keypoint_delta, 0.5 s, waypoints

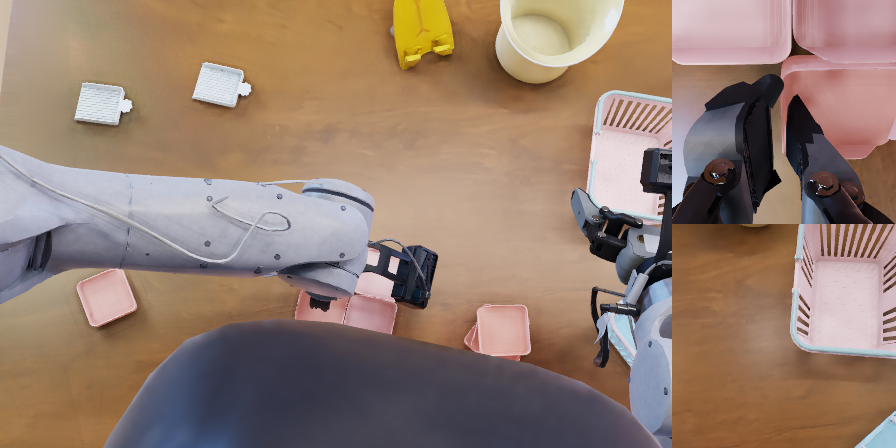R 306 784 219, 5 57 82, 99 4 -9, 121. L -9 992 166, 0 100 0, -24 0 -97, 1. Camera 1010, 0 97 24, 100 0 0

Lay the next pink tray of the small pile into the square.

L501501495500500504498500495
